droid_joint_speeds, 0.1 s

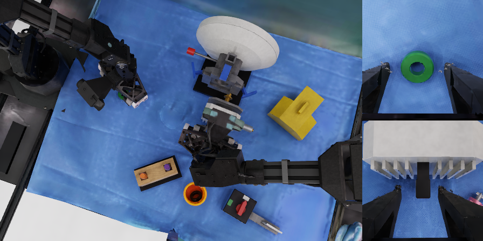R joints 16 34 -1 145 -77 -55, -16 -34 55, 62 -3 -79, -7 -100 -1, 35. L joints 13 0 52 -13 45 143, 19 244 15, -17 10 -98, 50 87 0, 54. Camera -185 8 911, 19 6 -98, 31 -95 0

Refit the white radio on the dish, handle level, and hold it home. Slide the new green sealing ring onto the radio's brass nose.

[0.00, 0.02, -0.03, 0.00, -0.01, -0.01, 0.48, 0.00, 0.00, 0.01, 0.00, 0.00, 0.02, 0.23]
